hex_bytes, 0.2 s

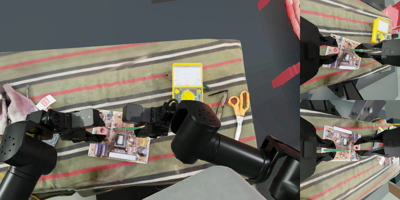R -45 978 163, -47 88 2, 4 0 100, 10. L -155 972 154, 50 87 4, 7 0 -100, 26. Camera 994, 0 97 26, 100 0 0

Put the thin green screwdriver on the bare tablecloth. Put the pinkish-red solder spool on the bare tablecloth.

80A8087F57F88047F6FFF800800800800800800D03
